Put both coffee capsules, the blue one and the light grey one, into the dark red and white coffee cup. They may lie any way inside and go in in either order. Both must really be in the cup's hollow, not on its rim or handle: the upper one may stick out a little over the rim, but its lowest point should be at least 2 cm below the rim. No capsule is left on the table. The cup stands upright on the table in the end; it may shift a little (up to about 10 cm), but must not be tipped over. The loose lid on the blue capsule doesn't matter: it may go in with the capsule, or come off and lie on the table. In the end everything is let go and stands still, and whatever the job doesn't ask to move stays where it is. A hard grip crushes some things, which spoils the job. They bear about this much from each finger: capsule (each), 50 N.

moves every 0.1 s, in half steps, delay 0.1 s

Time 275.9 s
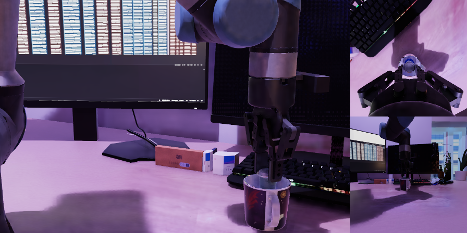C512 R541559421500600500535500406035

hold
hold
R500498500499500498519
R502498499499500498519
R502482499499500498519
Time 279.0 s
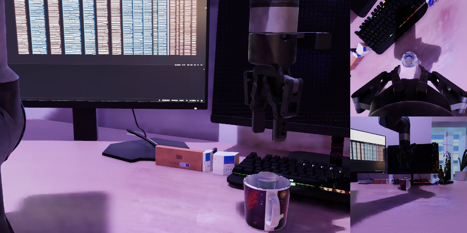C512 R541542421500600499535500406054

hold
hold
hold
hold
hold
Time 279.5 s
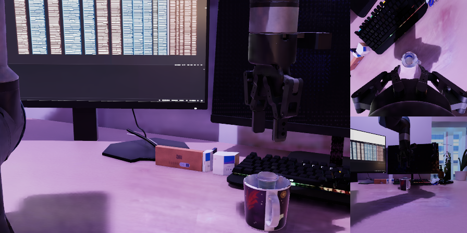C512 R541542421500600499535500406054

hold
hold
hold
hold
hold
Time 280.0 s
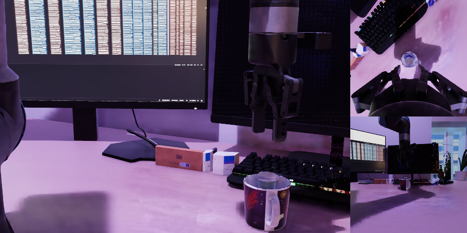C512 R541542421500600499535500406054

done
